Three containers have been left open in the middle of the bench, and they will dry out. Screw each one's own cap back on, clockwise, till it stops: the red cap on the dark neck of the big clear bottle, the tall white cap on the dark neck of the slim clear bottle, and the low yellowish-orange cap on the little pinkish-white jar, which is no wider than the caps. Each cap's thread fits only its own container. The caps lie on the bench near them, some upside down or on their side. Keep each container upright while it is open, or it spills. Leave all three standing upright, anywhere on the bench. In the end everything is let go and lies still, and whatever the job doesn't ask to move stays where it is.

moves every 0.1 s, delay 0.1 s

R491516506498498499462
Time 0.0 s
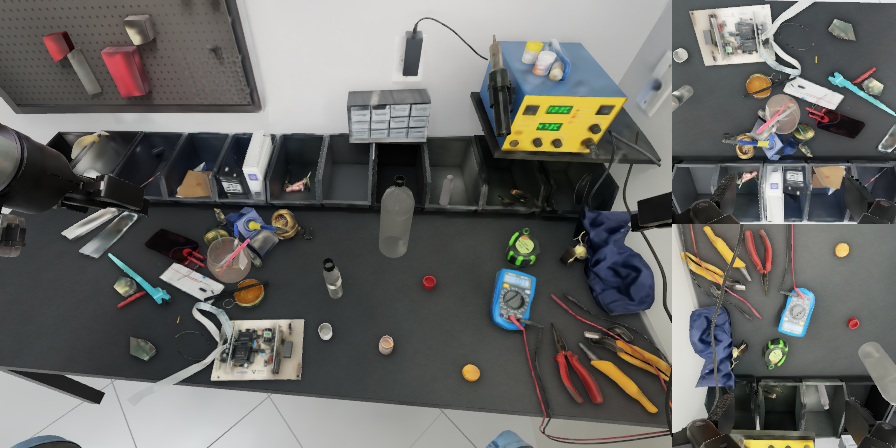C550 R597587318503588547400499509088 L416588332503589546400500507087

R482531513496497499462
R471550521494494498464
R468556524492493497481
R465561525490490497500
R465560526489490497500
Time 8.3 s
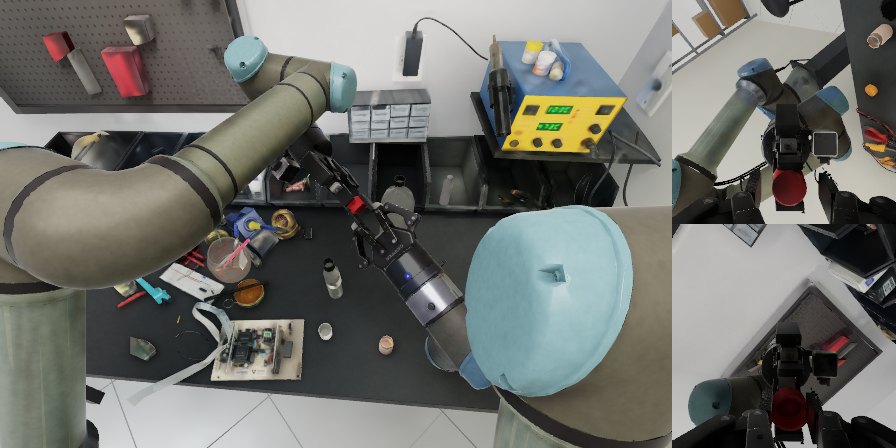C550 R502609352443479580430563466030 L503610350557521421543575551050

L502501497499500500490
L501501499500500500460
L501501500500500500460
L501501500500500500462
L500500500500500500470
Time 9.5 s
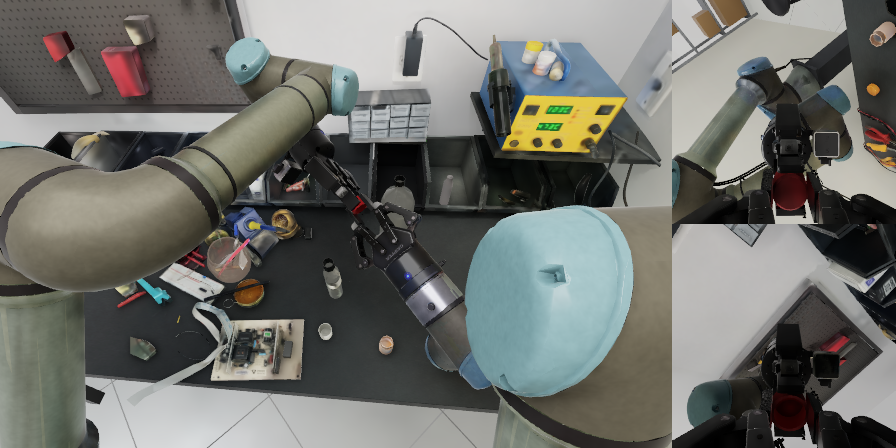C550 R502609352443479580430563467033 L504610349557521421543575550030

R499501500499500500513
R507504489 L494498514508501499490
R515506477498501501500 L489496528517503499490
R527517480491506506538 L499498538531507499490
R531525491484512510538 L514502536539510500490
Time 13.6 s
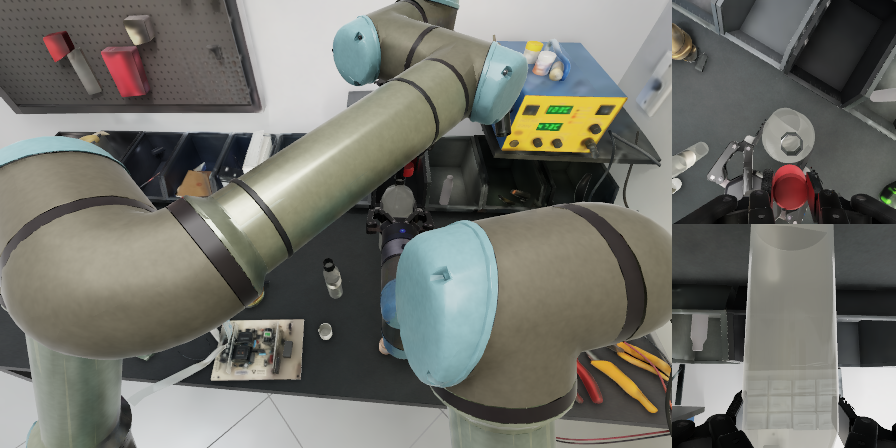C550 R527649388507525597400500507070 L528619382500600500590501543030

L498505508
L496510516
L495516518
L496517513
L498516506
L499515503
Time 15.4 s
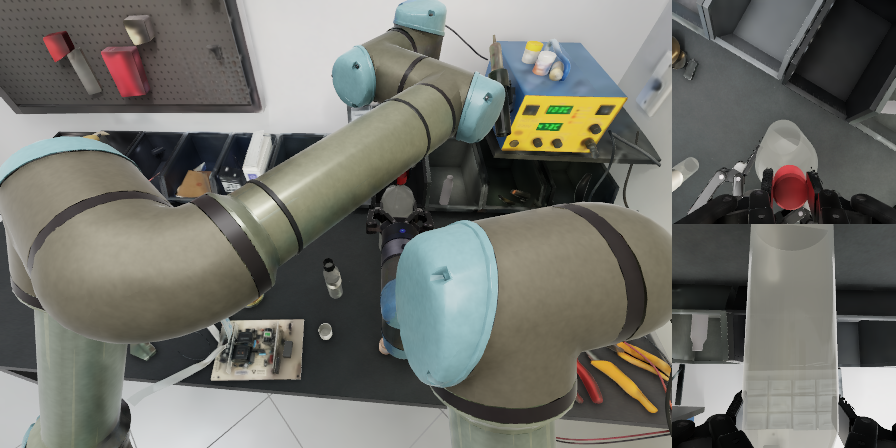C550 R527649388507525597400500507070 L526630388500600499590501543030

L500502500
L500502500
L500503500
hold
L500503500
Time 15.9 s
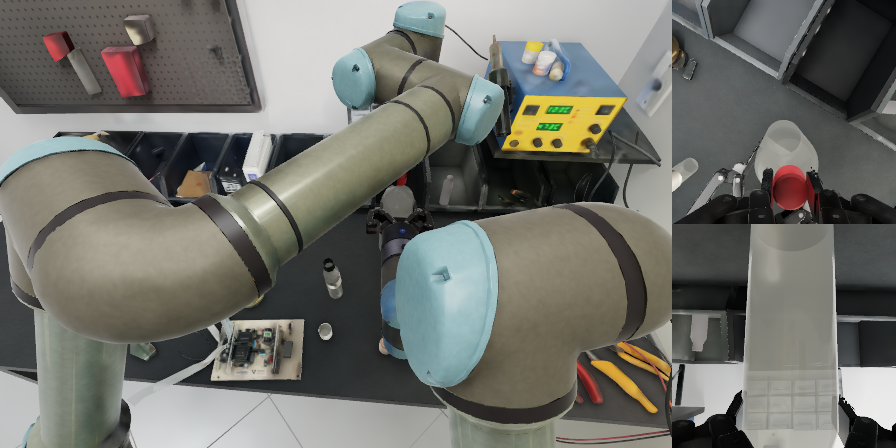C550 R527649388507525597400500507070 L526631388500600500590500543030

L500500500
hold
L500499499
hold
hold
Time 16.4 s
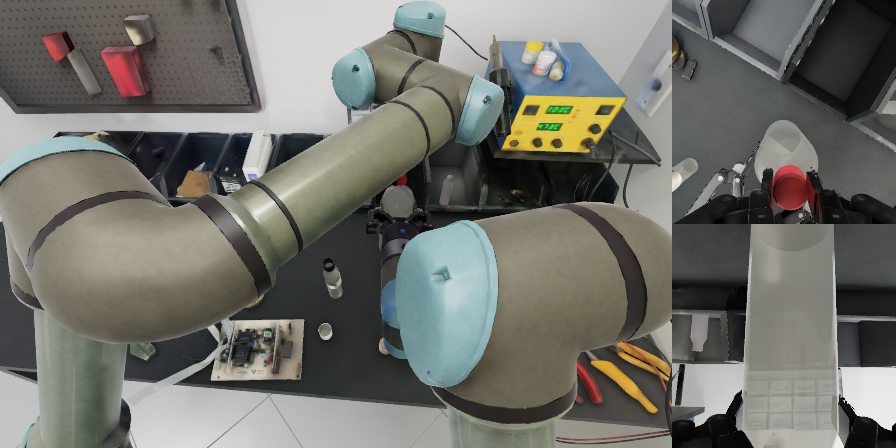C550 R527649388507525597400500507070 L526631388500600500590500543030

L500501500500505500490
L500502500500510500490
L500502500500518500490
L500502499500521500490
L500502499500524500490
L500502499500523500490
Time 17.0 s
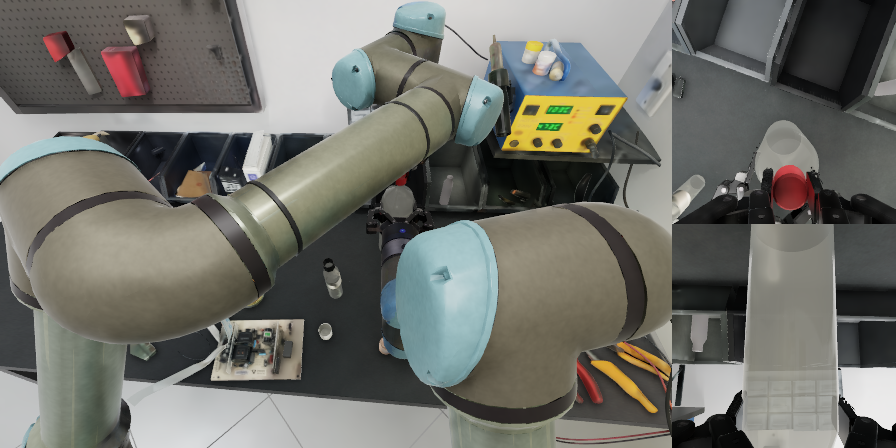C550 R527649388507525597400500507070 L527631388500600500597500523030

L499502499500523500490
L499502499500523501490
L499502499500524501490
L499502499499524501490
L500503499499523500490
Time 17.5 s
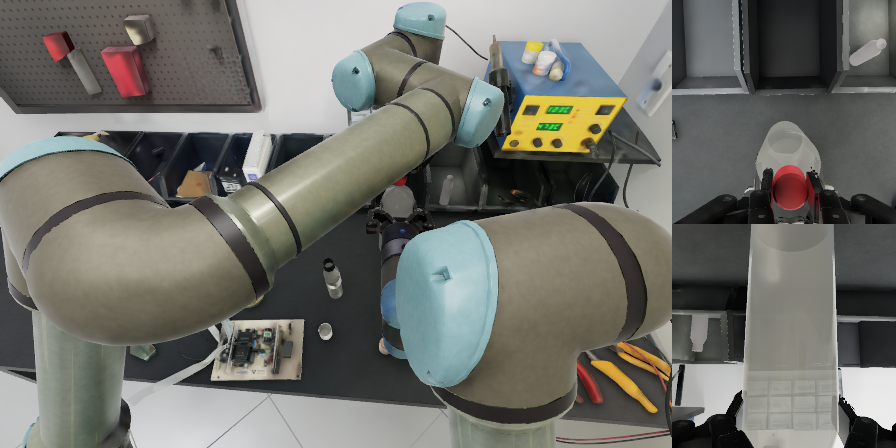C550 R527649388507525597400500507070 L526631388500600500599500486030

L500503499499523500490
L500503499500523500490
L499503499500524501490
L499503499500523501490
L499502500499523501490
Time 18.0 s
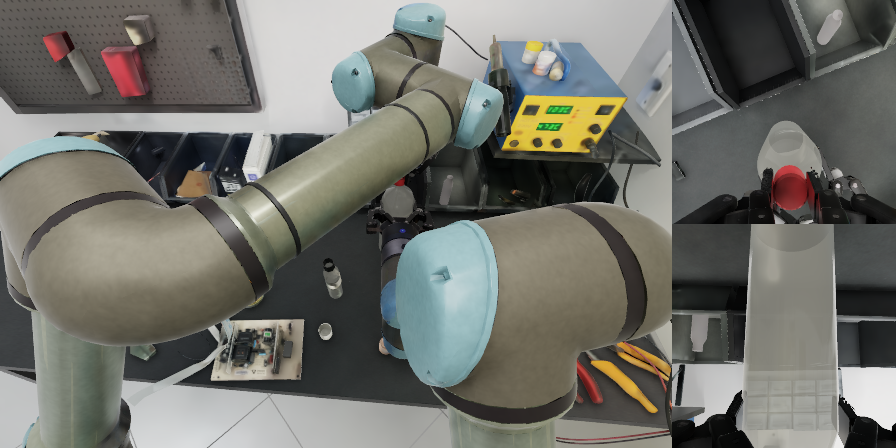C550 R527649388507525597400500507070 L527631388500600500587500451030

L499502500499523500490
L500502500499524500490
L499502500500524500490
L499501500500523500490
L499502500500523500490
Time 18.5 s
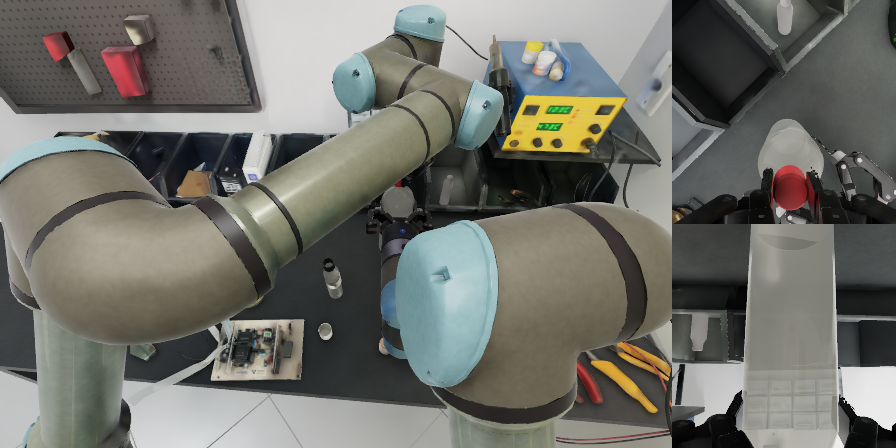C550 R527649388507525597400500507070 L527632388500600500563500423030

L499501500500523500490
L499501500500524500490
L499501500500523500490
L499502500500523500490
L499502500500523500490
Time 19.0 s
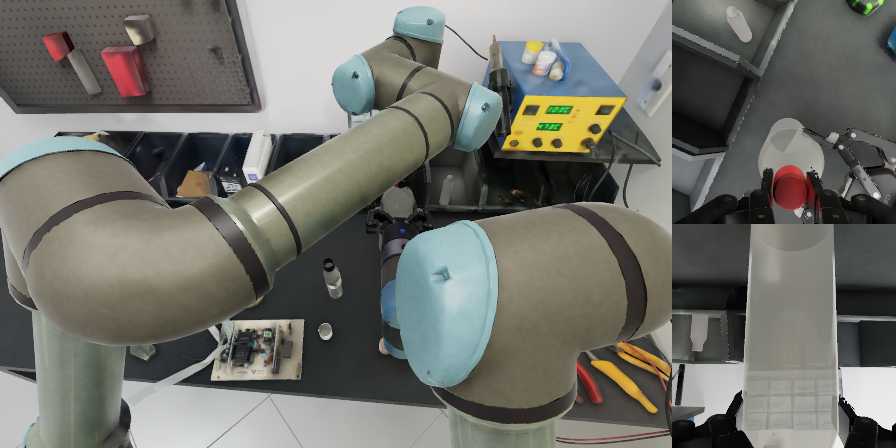C550 R527649388507525597400500507070 L527632388500600500531500405030

L499502500500524500490
L499502500500524501490
L499502500500523501490
L499502500500523501490
L499502500500523500490
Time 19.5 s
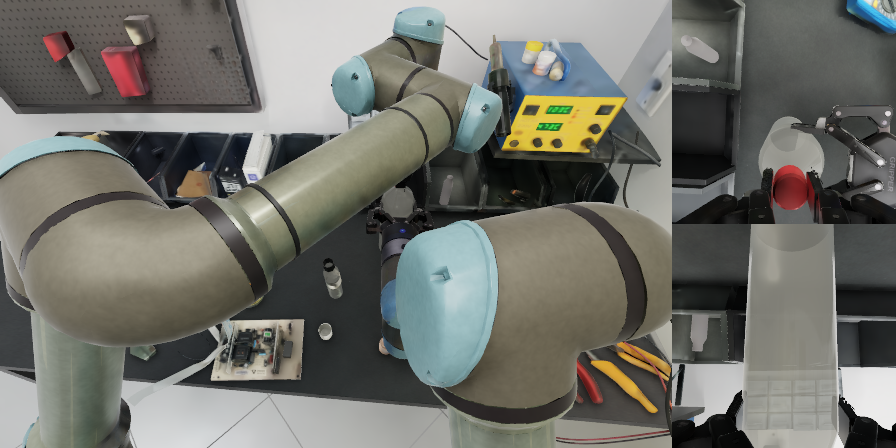C550 R527649388507525597400500507070 L527632388500600500495500400030

L499502500500524500490
L499502500499523500490
L499502500499523500490
L500502500499523500490
L500503500500523500490
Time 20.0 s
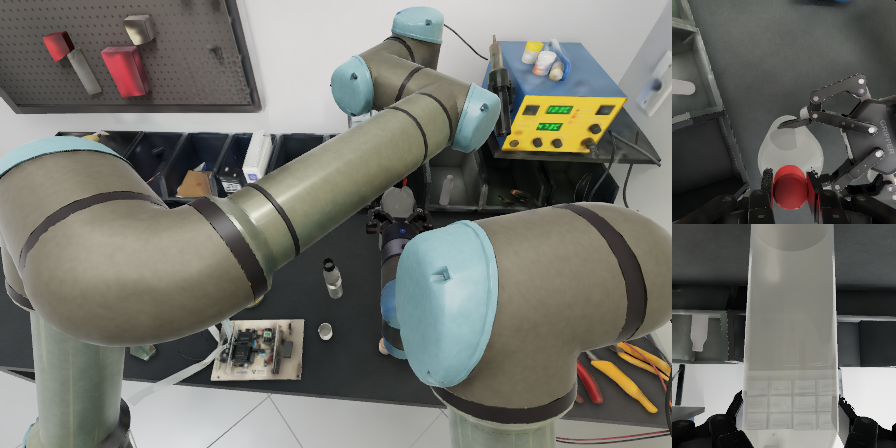C550 R527649388507525597400500507070 L526632388500600500459500409030

L500503500500523501490
L500500500500500500490
L500500500500500500490
L500499499500497500490
L500499499500506500490
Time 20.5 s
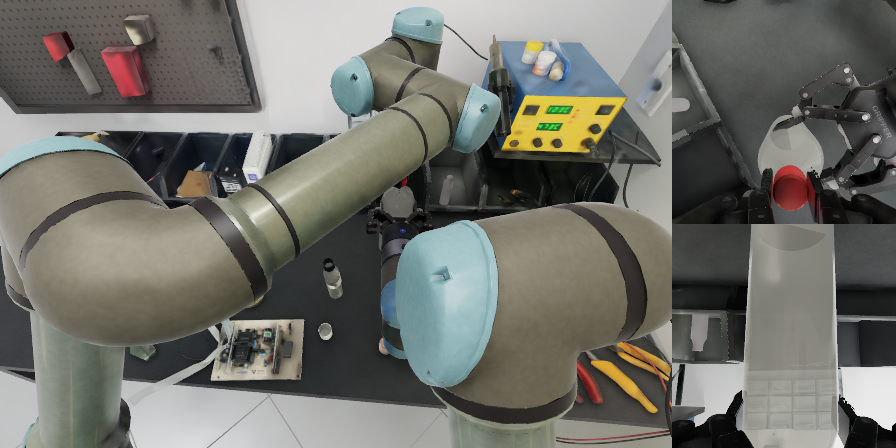C550 R527649388507525597400500507070 L527632388500600500445500416030

L500498498
L500498498
L500496498500497500490
L500494499500493500490
L500494499500494500490
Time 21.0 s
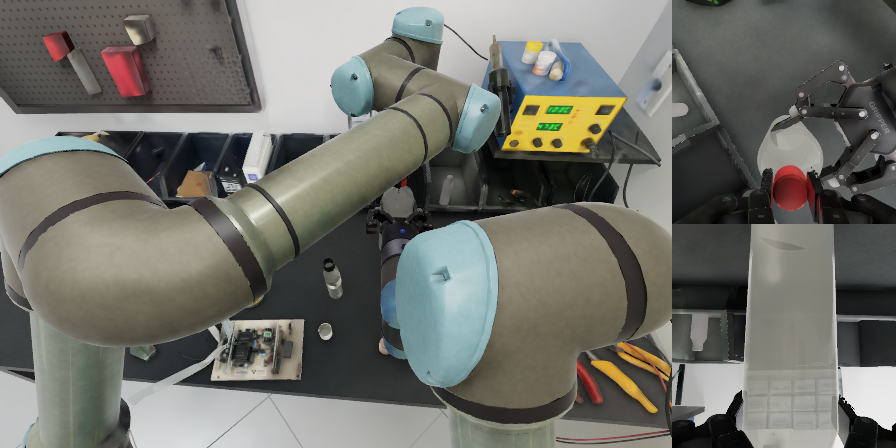C550 R527649388507524597400500507070 L526632388500600500445500417030

L500495499500497499490
R501502500 L501497500
R501502500 L501497500
R501502500 L501496500
R501502500 L500496500
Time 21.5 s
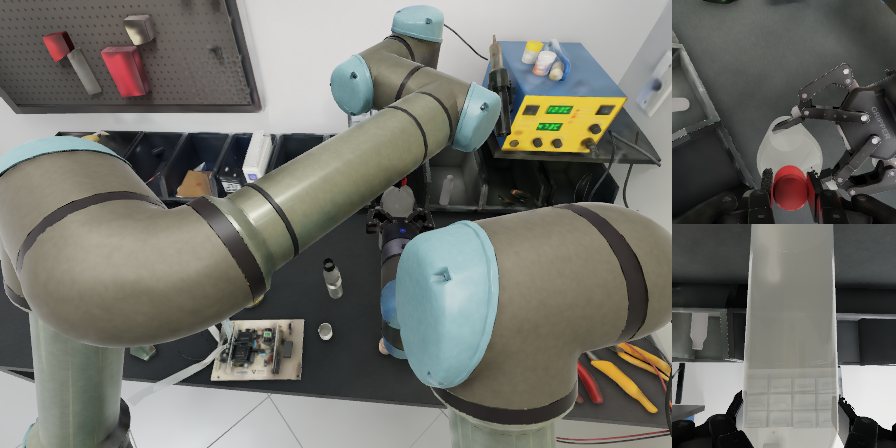C550 R527648388507524597400500507070 L526632387500600500448500414030

R501502500 L500497500
R501503500 L500497500
R501503500 L500498500
R500503500
R500504500
R500504500 L500500500500505500490
R501505500 L500501500500509500490
R501505500 L500502500500513500490
R500505500 L500503500500511500490
R500504500 L500503500500515501490
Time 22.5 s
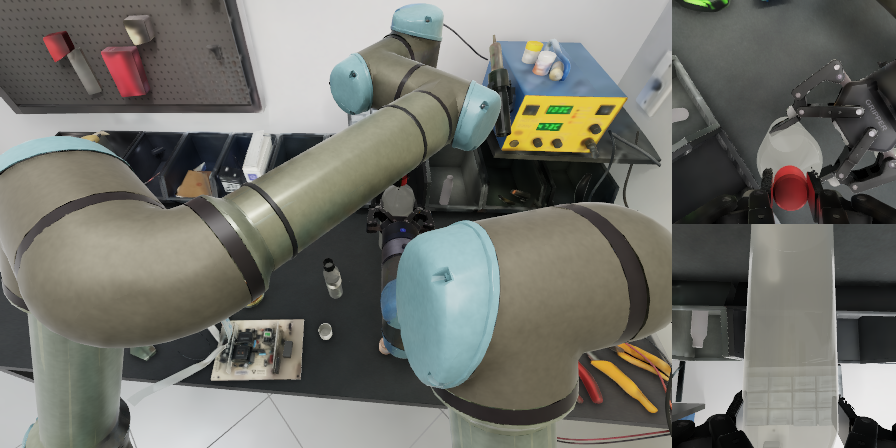C550 R527648388507524597400500507070 L527631387501600500439500421030

R500504500 L500500500500500500490
R500503500 L500500500500500500490
R500504500 L501501500500496500490
R500504500 L501501500500503500490
R500504500
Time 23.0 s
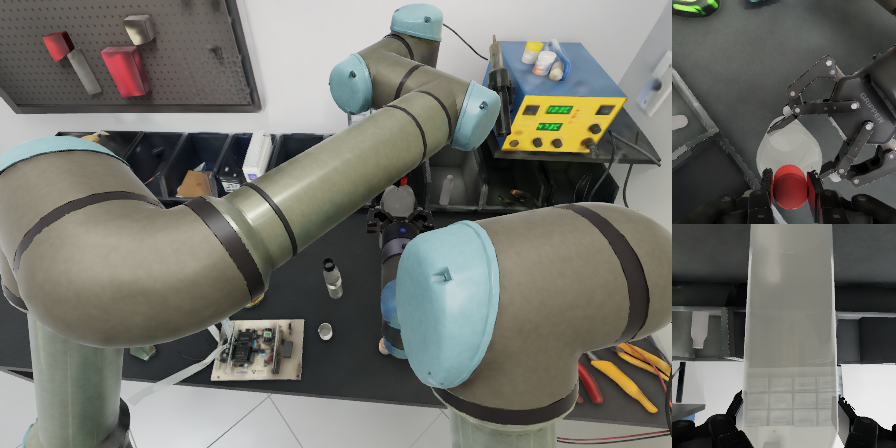C550 R527648388507524597400500507070 L526631388501600500435500424030

R500504500
R500504500 L501501500500500500520
R500504499 L501500500500500500520
R500504500499500500518 L501501500500500500520
R500501500500500500518 L500502499500500500512
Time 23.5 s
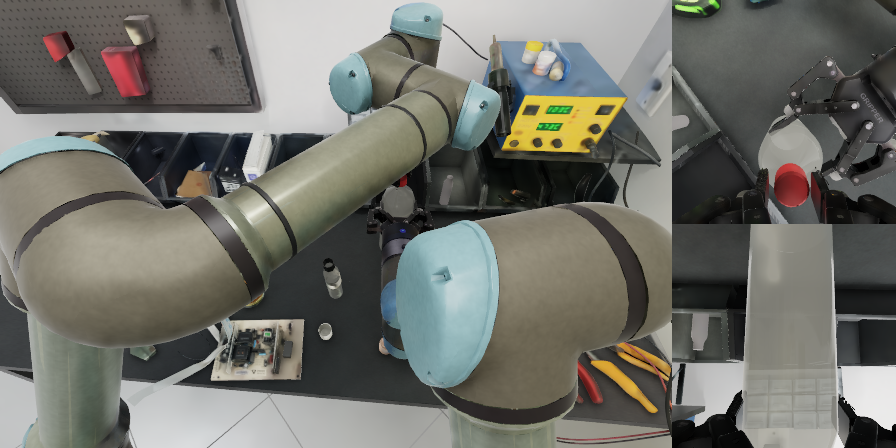C550 R527649388507524597400500507070 L527631388501600500435501424044

R498495481500500500518 L499485497497497501500
R496490461500500500512 L498466496494495501500
R486492439491492494462 L490459475481481504500
R478498432482483489462 L479470453471470508500
R465514435473471483464 L474483438463460515500
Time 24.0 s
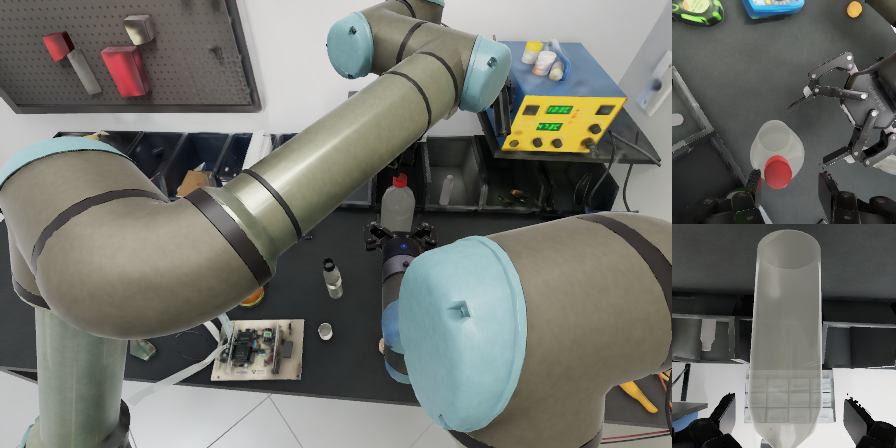C550 R524647373503530595400504502078 L525620382499599486446488417050

R459526444471466482481 L474491439462461519500
R456534452471461482500 L475497441462463525500
R458533452473459484500 L475497442462466528500
R461532450476456488500 L475495443463470533500
R463531446477454491500 L473493444463472536500
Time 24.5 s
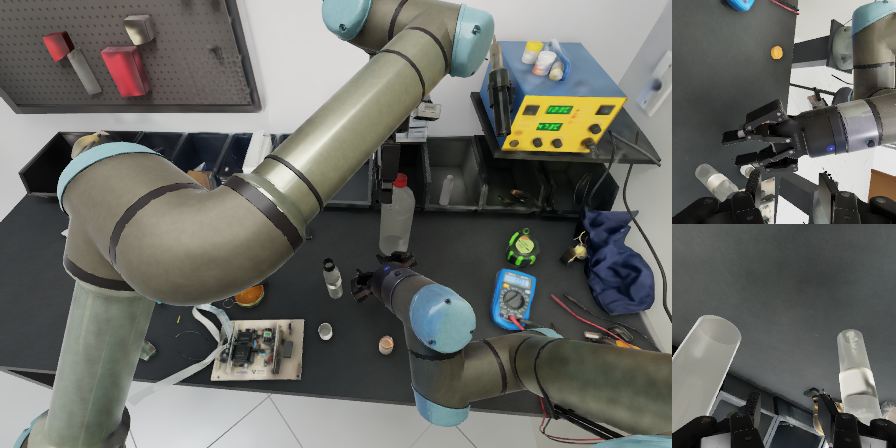C550 R507660348470571564420519442050 L514615354494572431511431428050

R465530445481457495500 L471485445466478538500
R465529445483459497500 L469480447468483538500
R472527459489470500500 L476482456476490529500
R477522472492479501500 L483487465483494520500
R489513488497491501500 L492494482492497509500
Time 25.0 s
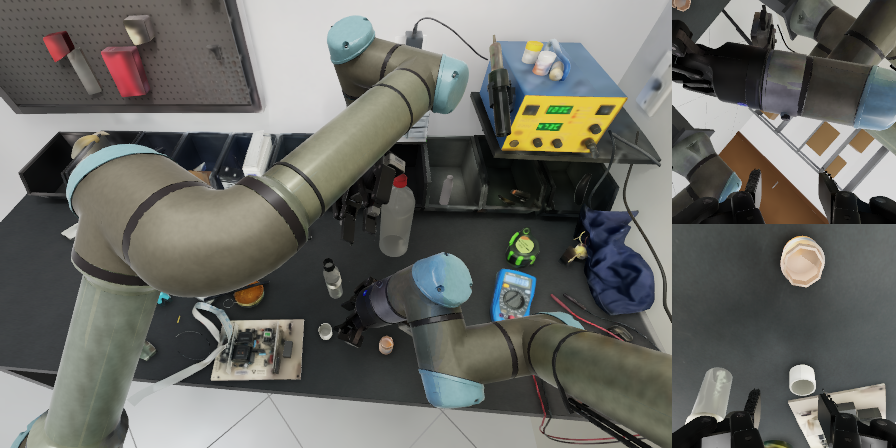C550 R492673325450585518470502405050 L502608331492526404565428475050

R494505495499496500500 L497498492497499504500
hold
hold
hold
hold
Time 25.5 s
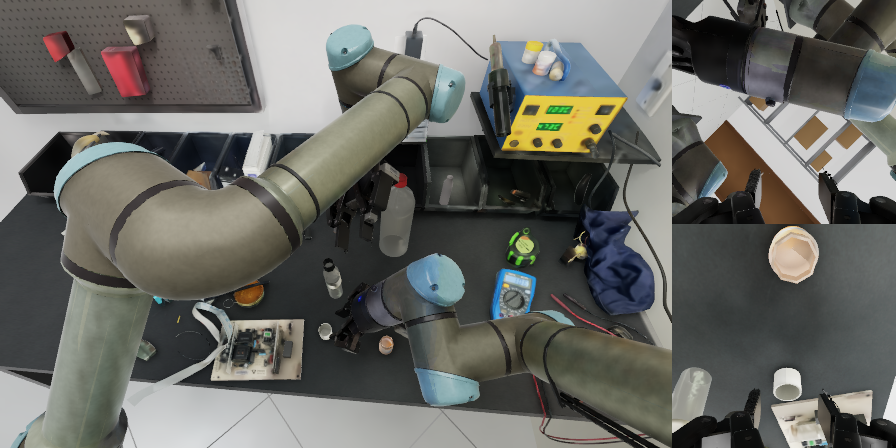C550 R490676323449585513475500403050 L501607327493521403569431480050

R492514502
R485527504
R482531505
R486523504
R491515503
R494511502
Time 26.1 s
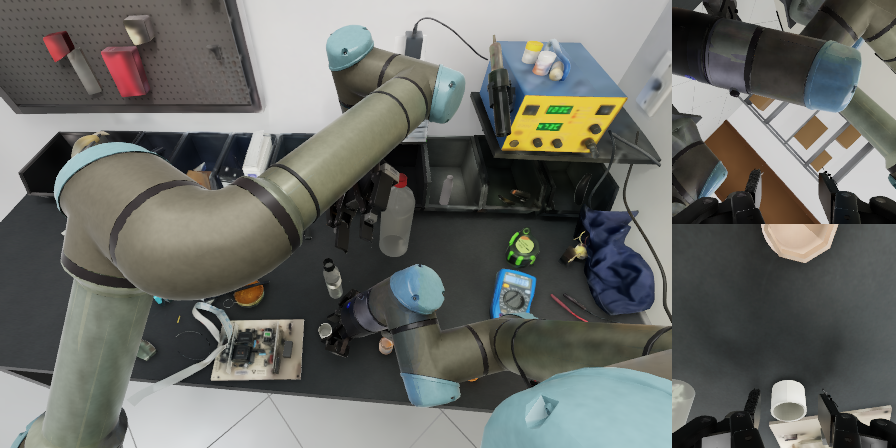C550 R484685324449585513475500403050 L501607327492521403569431480050

R497505501500500500490
R498502501500500500490
R499500501500500500460
R500500501500500500460
R500500500500500500462
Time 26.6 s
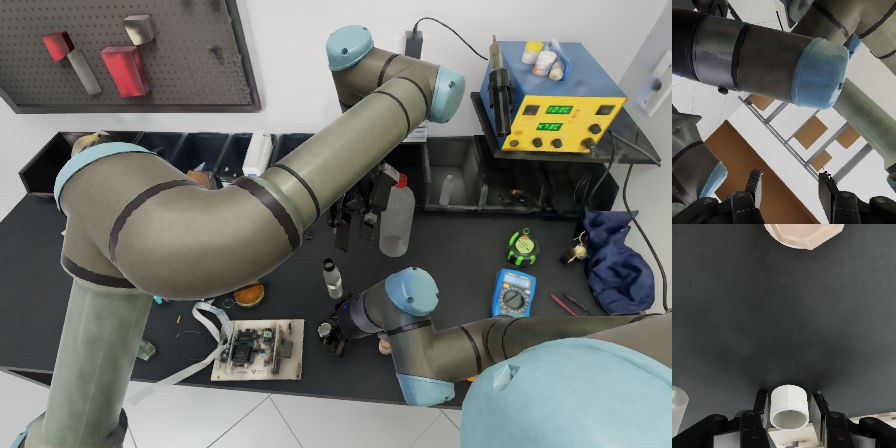C550 R483687325449585513475500403034 L501607327492521403569431480050

R500500500500500500470
R500500500500500500470
R500500500500500500470
R501480500506497500490
R502460500513494499490
R508437498530486496490
R514430496542481492490
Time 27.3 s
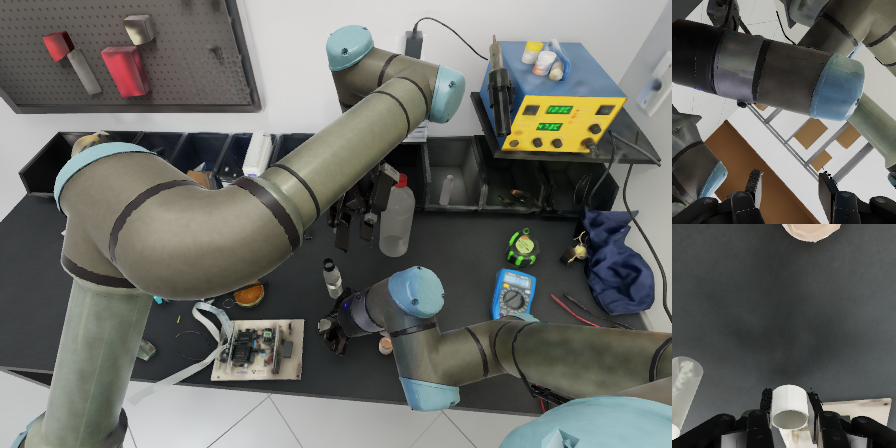C550 R484679325448583520480511403030 L501607327492521403569431480050

R517427493551477487490
R517431491552479483490
R516435489552481478490
R516436488551484474490
R515434487549488470490
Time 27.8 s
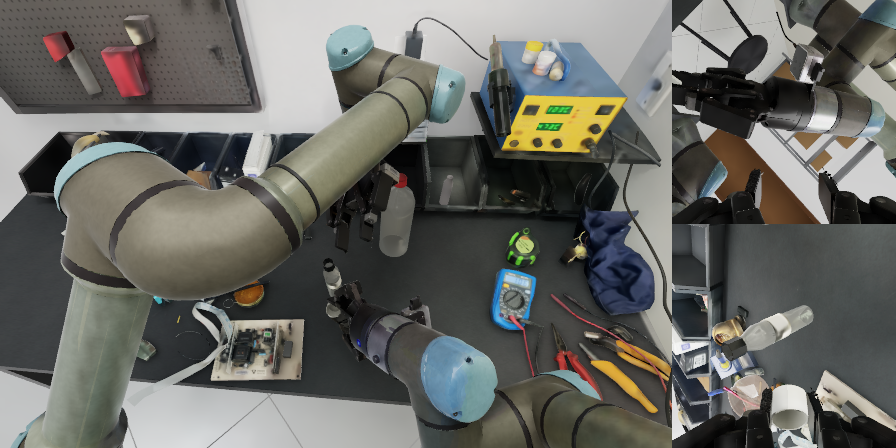C550 R491647322452562563519577439030 L501607327492521403569431480050

R515433486548491467490
R515432487544495467490
R515433488539498467490
R511445494528501476490
R507458500519501483490
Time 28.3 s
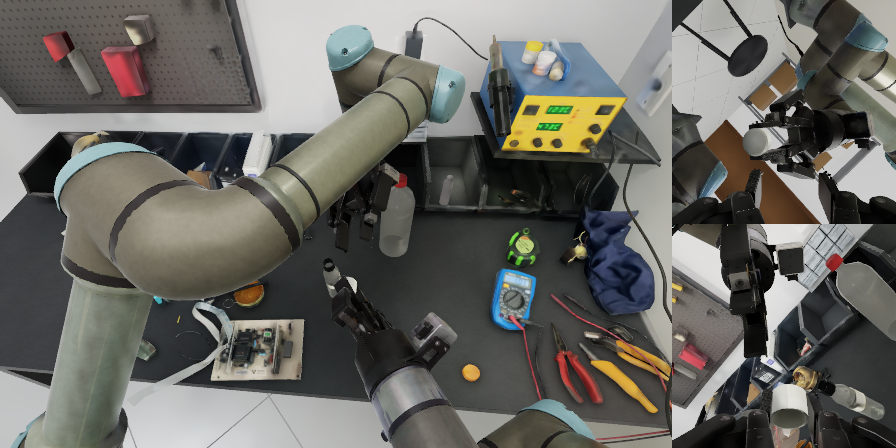C550 R498618317467527590564577501030 L501607327492521403569431480050

R503480503508501493490
R501491501503500496490
hold
hold
hold
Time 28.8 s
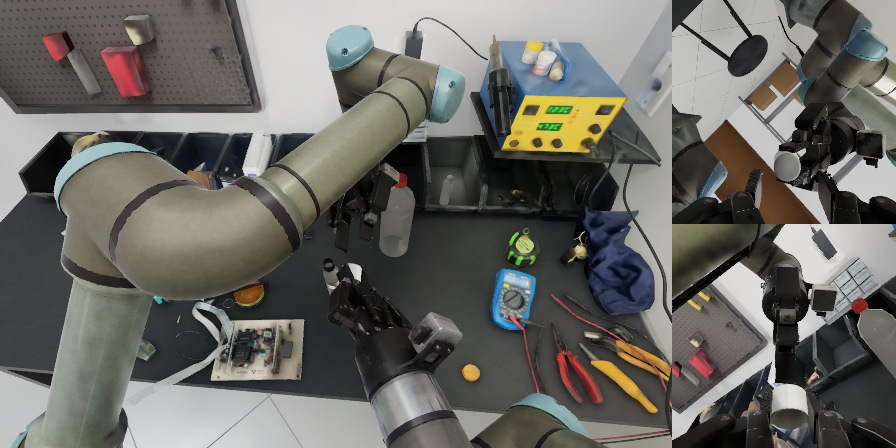C550 R499610317470520593572569509030 L501607327492521403569431480050

hold
L498503485
L497507470
L496507465
L498506473499500500500
L498503483
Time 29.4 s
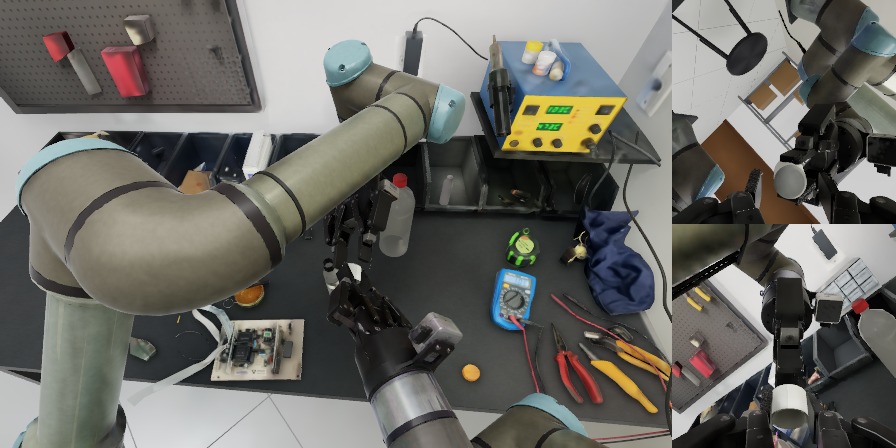C550 R499610317470520593572569509030 L500609318492521402570431480050

L499503487
L499501494500500499490
L500501497500500500490
L501499500500500500460
L501499500500500500460
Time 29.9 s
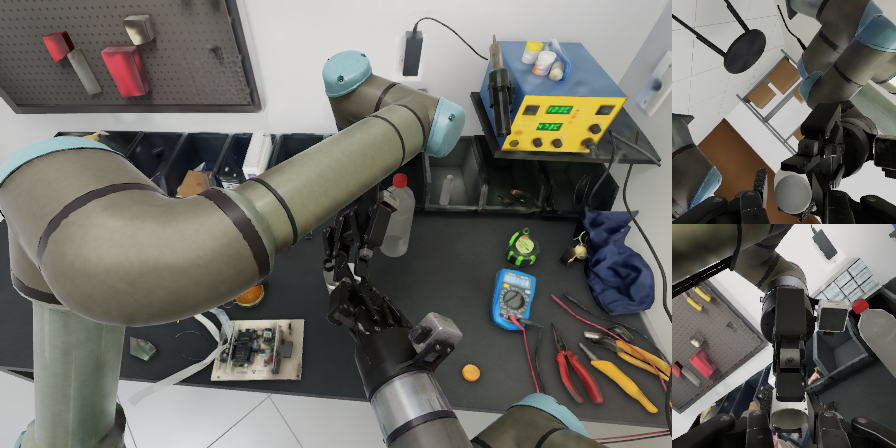C550 R499610317470519593572569509030 L499610314492520402569431480039

L501500500500500500462
L500500500500500500470
L500500500500500500470
L500500500500500500470
R500500500500500500520
R500500500500500500520
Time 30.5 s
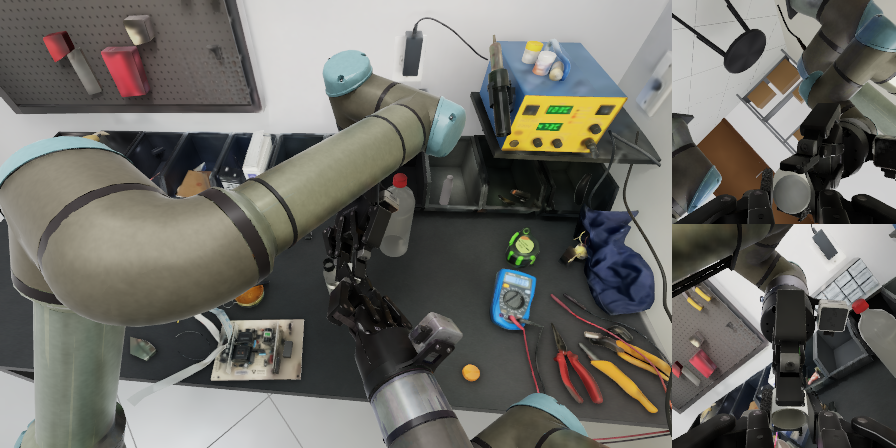C550 R499610317470519593572569509030 L499610314492520402569431480031

R500500500500500500520
R500500500500500500513
R505497484499500503500 L501497520
R509494467497499505500 L502493541
R501511481486497516514 L491497556509498503490
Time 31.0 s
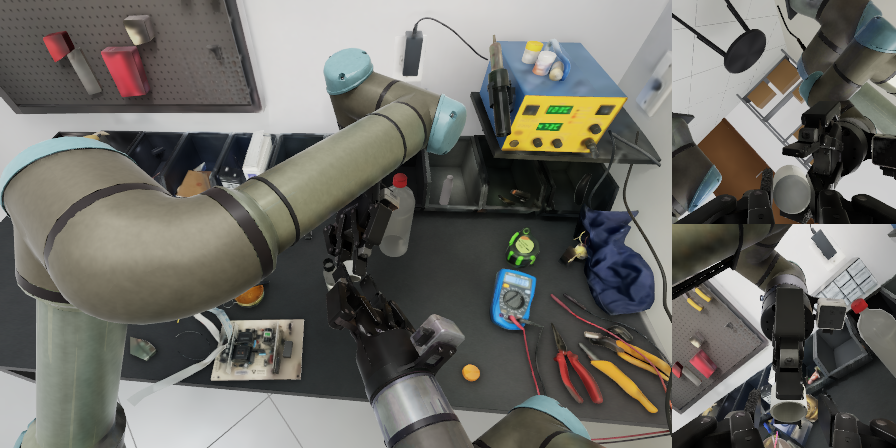C550 R500609314469520593571570508050 L500609318492520402569431480031

R490531508476495526514 L479504554517497506490
R484546536466497535513 L473511541531493513490
R484546540463498537500 L476510531538490516490
R488545543459501536500 L476512521544483519490
R491546540458503535500 L476514522543479519490
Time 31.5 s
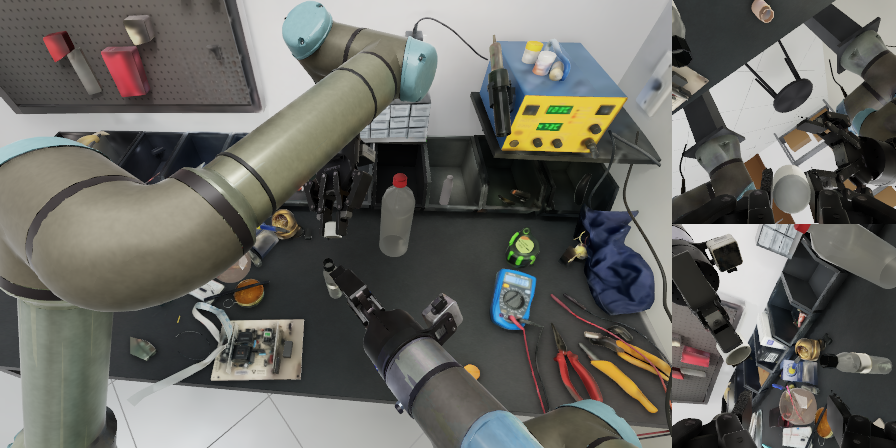C550 R496624321452541578534590474064 L491613337494555416582455465031

R496547538456506532500 L482521513542472519490
R498550537455507531500 L491526507540468519490
R504552535455508528500 L501534498538462515490
R508554534455509526500 L507537497537459512490
R514555529458508520500 L508541498535459506490
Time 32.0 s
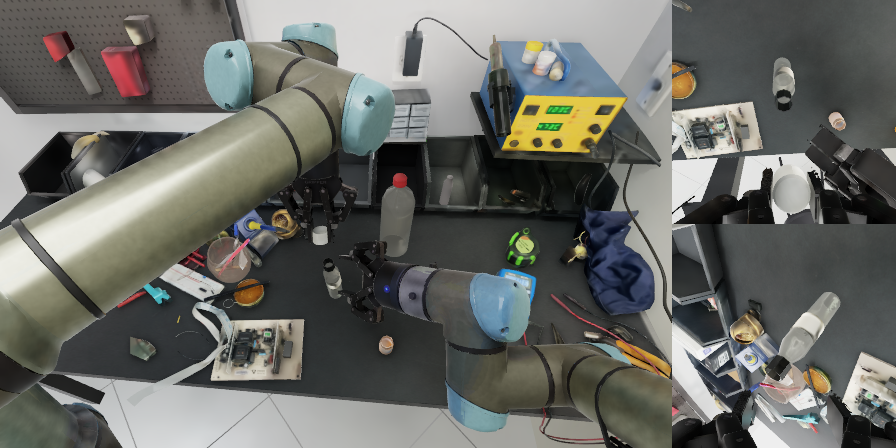C550 R494646338433558547490556418064 L487624342500594465600498496030

R518554524461507517500 L506541501532462503490
R513544516472505510500 L502533503525472499490
R506535511481504507500 L501526503519480498490
R500518505492501502500 L501513502509491498490
R500508502497500501500 L500506501504496500490
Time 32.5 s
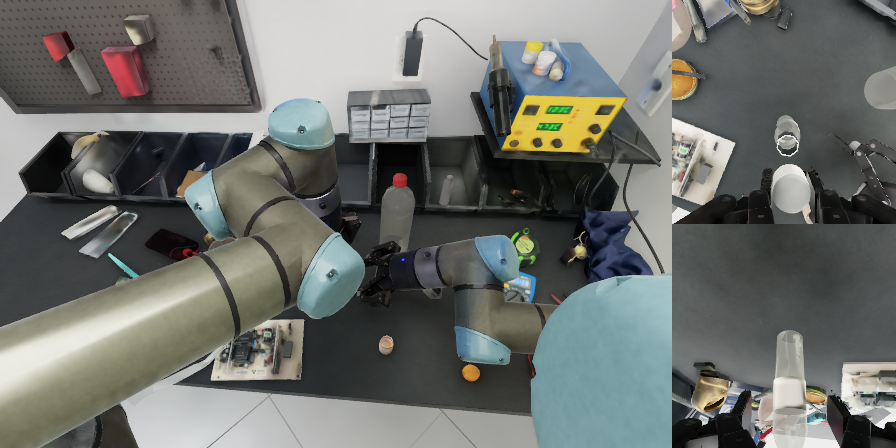C550 R499666347425562525475509403064 L489640342504600507591493541030

hold
hold
hold
hold
R493505501
R487510503
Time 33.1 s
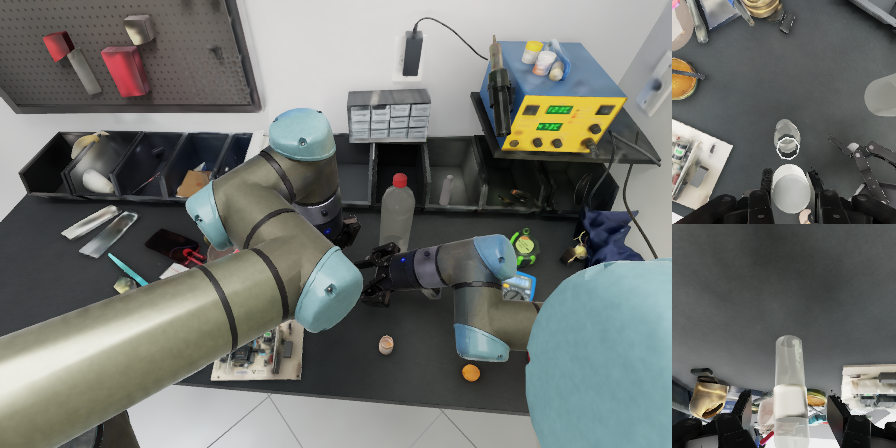C550 R499667347425562524475508403064 L489640342504600509590493543030

R476520506
R470525508
R472524507
R479518505
R488510504
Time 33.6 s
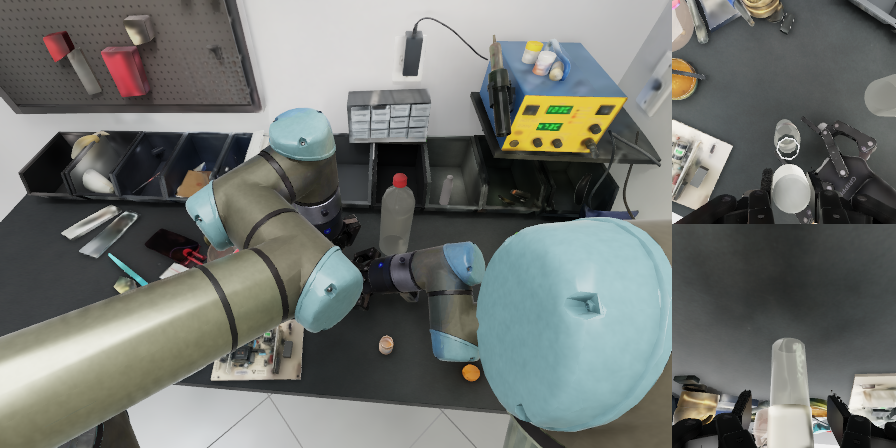C550 R489675350425562524475508403064 L489640342504600509590493543030

R490508503
R495504501500500500481
R498503500500500500481
R500501500500500500460
R500501500500500500460
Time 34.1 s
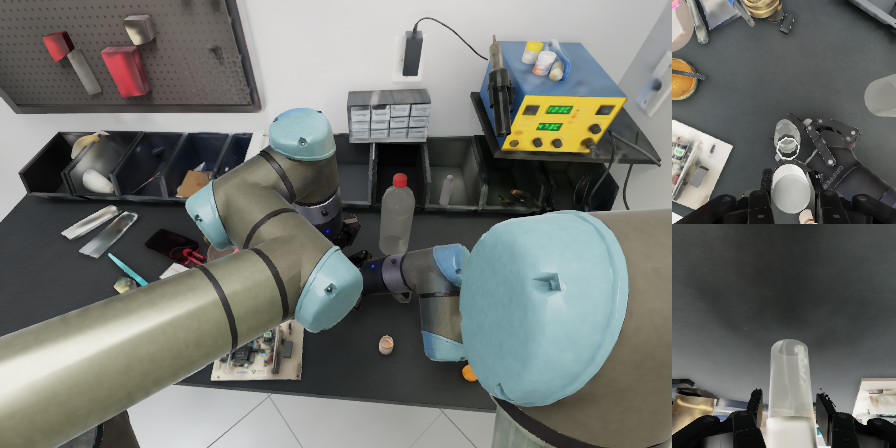C550 R486678351425562524475508403045 L489640342504600509590493543030

R500501500500500500460
R500501500500500500465
R500501499500500500465
R500501499500500500465
L497505507
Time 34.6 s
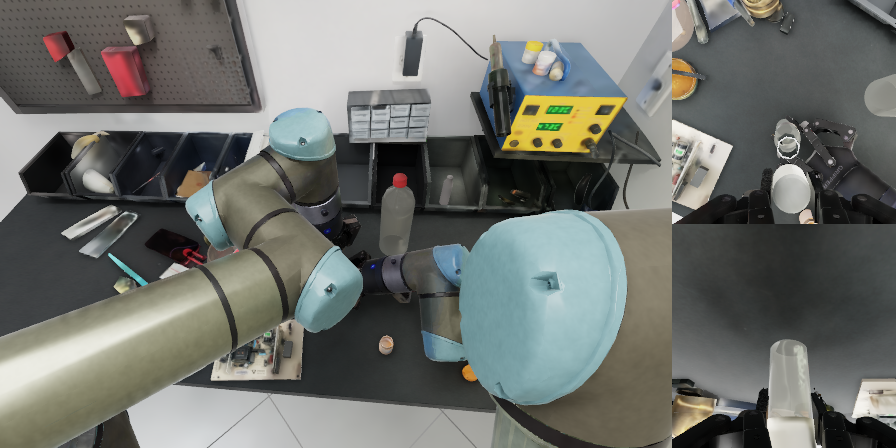C550 R486678351425561524475508403035 L489640342504600509590493543030

L495510514
L494516517
L496518513
L498518507
L499516503
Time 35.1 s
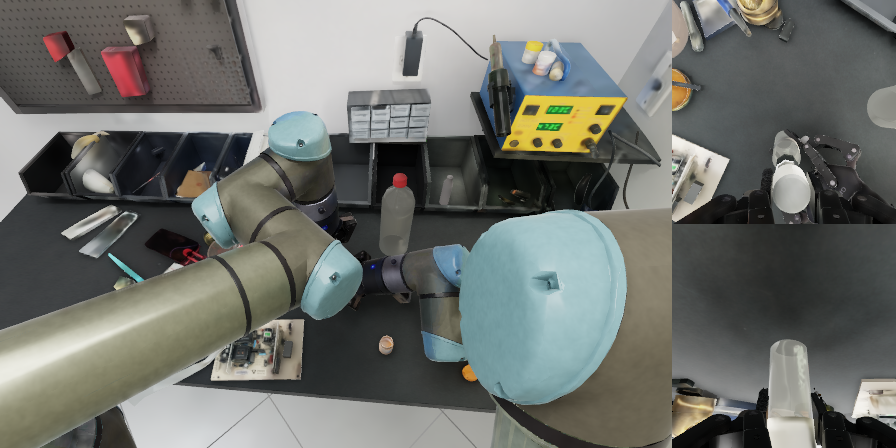C550 R486678351425561524475508403035 L487645347504599509590492543030

L500513500
L500511500
L500511500
L500512500
L500509500
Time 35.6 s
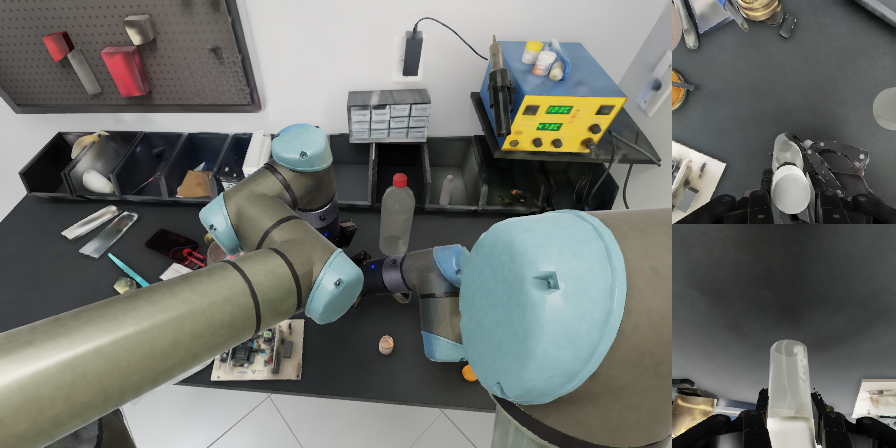C550 R486678351425561524475508403035 L487650348504599509590492543030

L500504500
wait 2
L500502500
L500503500
L500504501
L500503500
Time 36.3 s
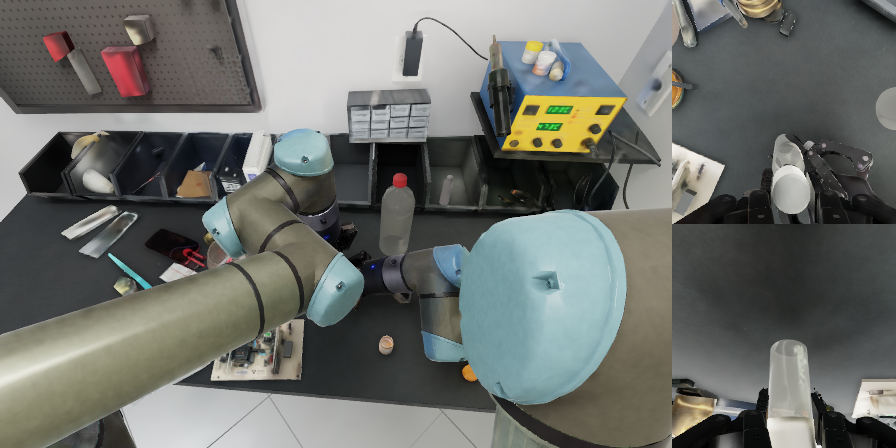C550 R486678351425561524475508403035 L487652348504600509590492543030

L500503500
L499503500
L500503500
L500502500
L500503500
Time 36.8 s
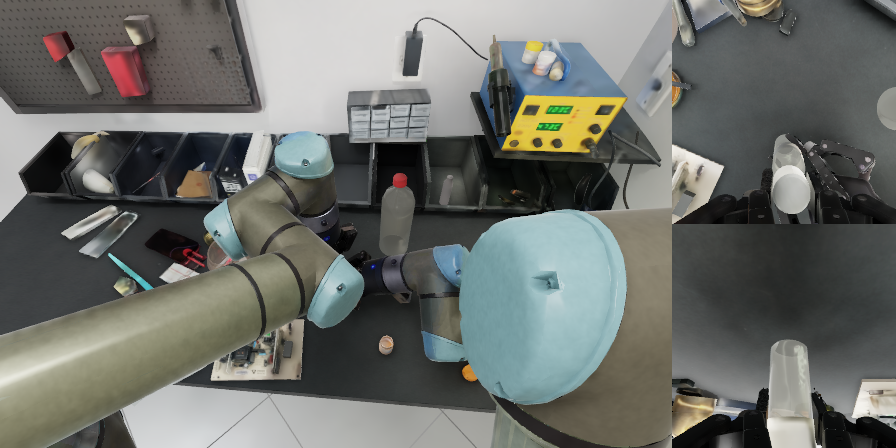C550 R486678351425561524475508403035 L487653348504600509590492543030

L500503501
L500504501
L500502501
L500502500
L499503500
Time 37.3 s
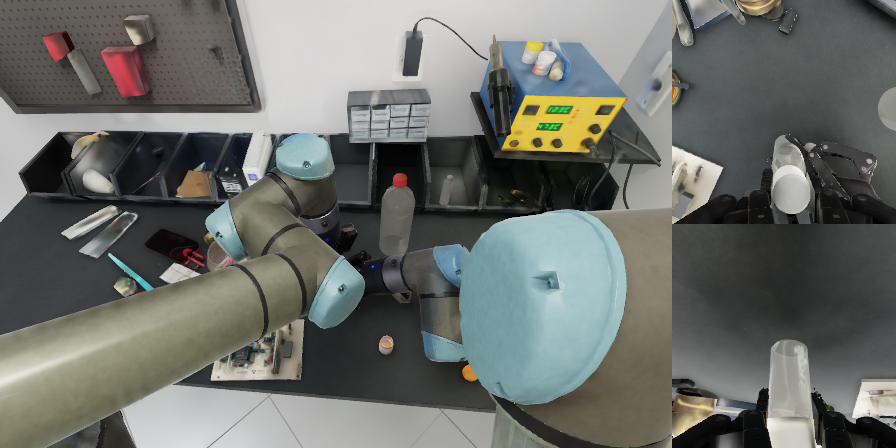C550 R486678351425561524475508403035 L487654348504600509590493543030

L499504500
L499504500
L500503500
L500503500
L500503500
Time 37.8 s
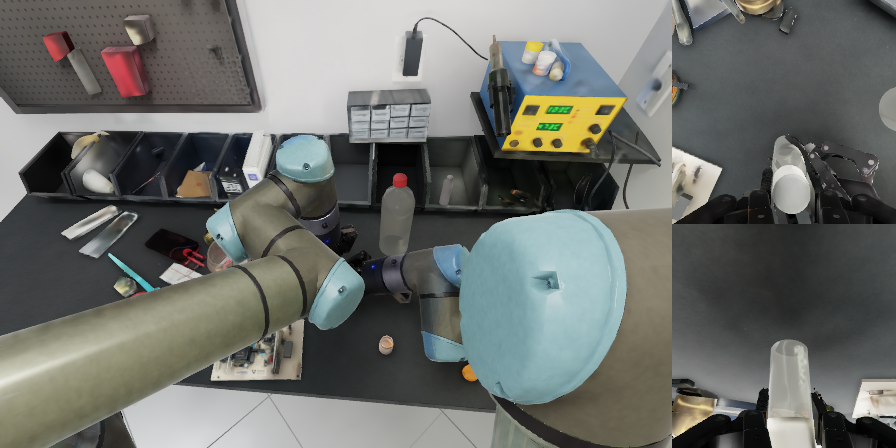C550 R486678351425561524475508403035 L487655348504599509590492543030

L500500500
hold
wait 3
L500501500500505500490
L500502500501510501490
L500502500501518501490
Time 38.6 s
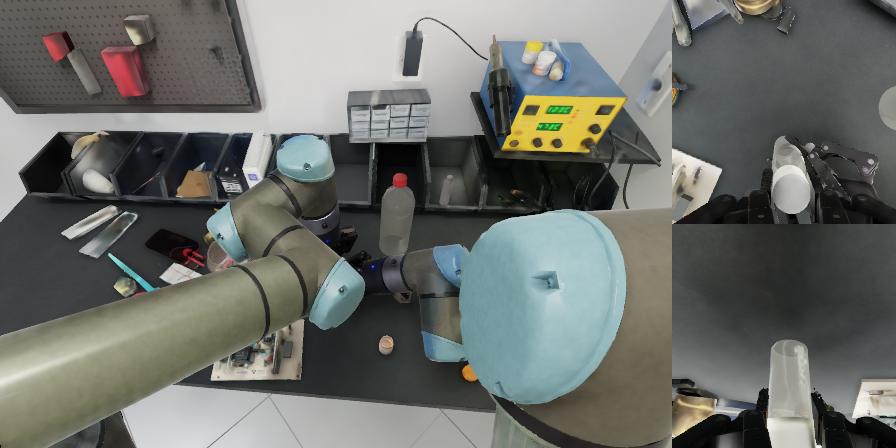C550 R486678351425561524475508403035 L487655348504599509591493540030

L500502500501521502490
L500502500501523502490
L500502500501523503490
L499503500501523503490
L499503500501524503490
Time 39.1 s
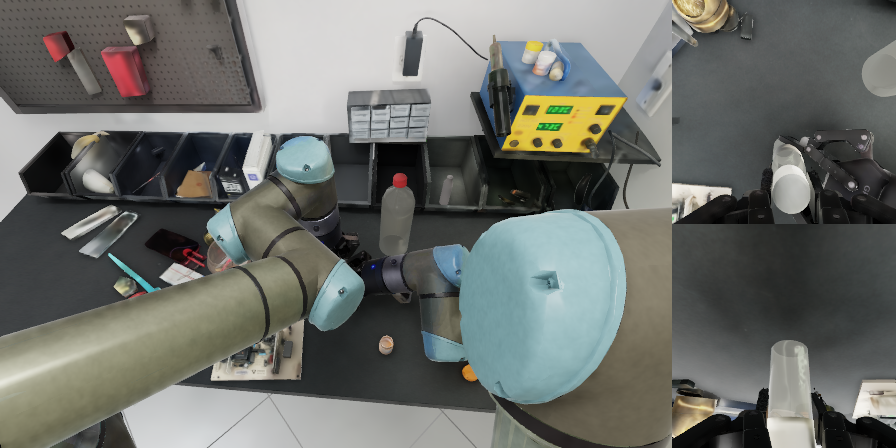C550 R486678351425562524475508403035 L488655349504599510600495508030

L499503500501523502490
L499502499501524502490
L499502499500523503490
L499502499500523503490
L499502499500523503490
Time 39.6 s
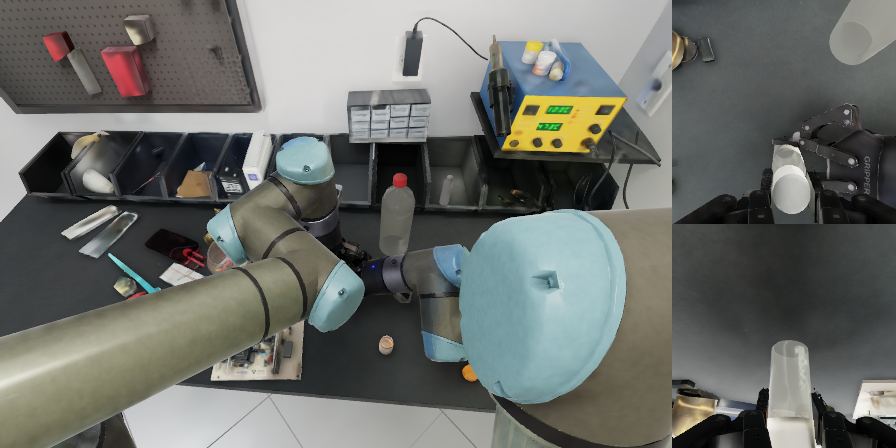C550 R486678351425562524475508403035 L488655349504599509596499471030

L499502499501524502490
L499502499501523502490
L499503499501523502490
L499503499501523503490
L499503500501524503490
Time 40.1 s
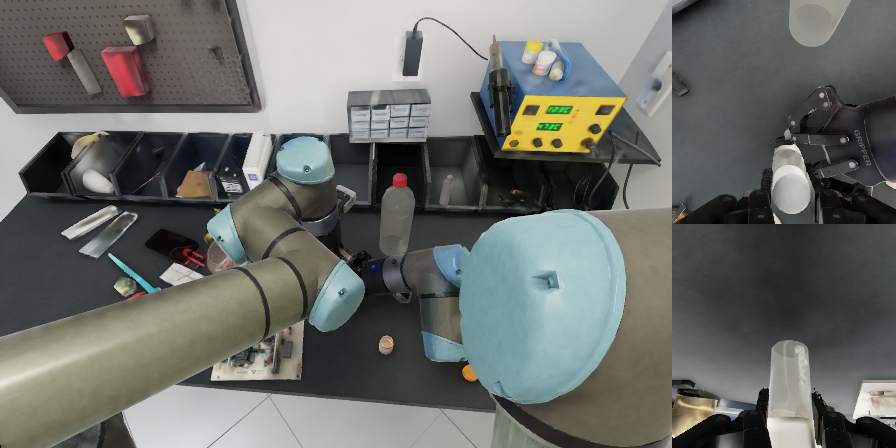C550 R486678351425562524475508403035 L488655349505599509579502439030

L499502499501524503490
L499502499500523503490
L500500500500500500490
L500500500500500500490
L500499500
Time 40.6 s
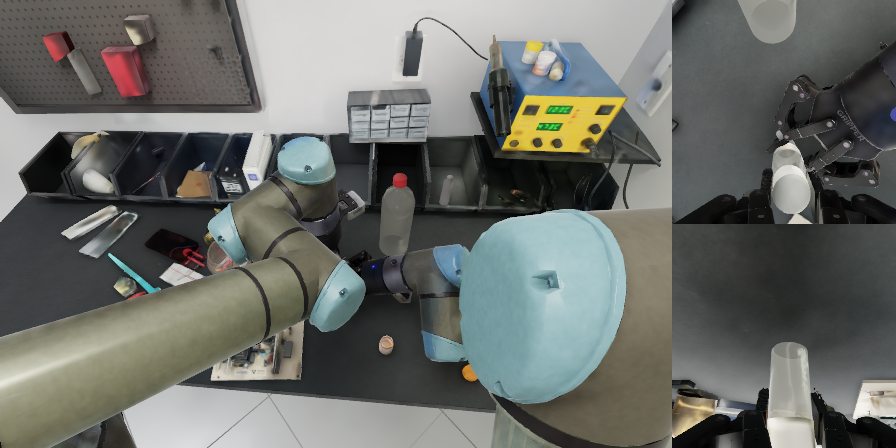C550 R486678351425562524475508403035 L488655349504599509562505421030

L499499499500506501490
L499498499
hold
hold
hold
